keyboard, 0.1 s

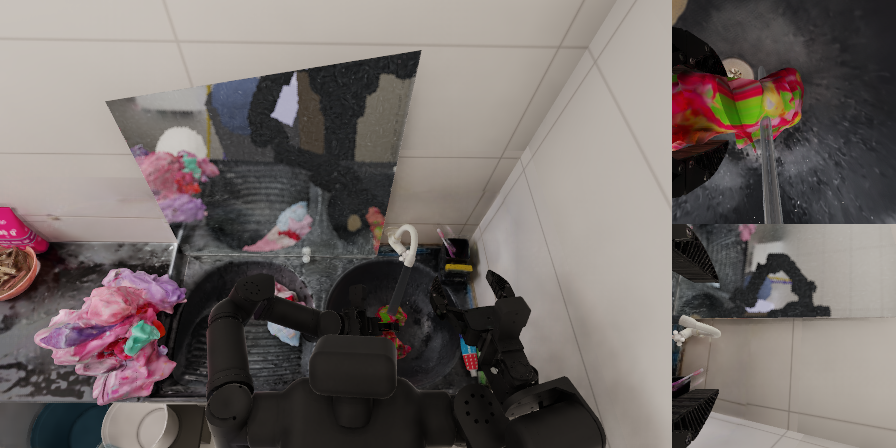R 277 782 372, -13 28 95, 99 -1 14, 105. L 205 1376 440, 58 79 20, 81 -58 -6, 60. Camera 1264, 2 85 53, 100 -2 0

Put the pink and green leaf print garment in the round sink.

L> d1 f4 x39
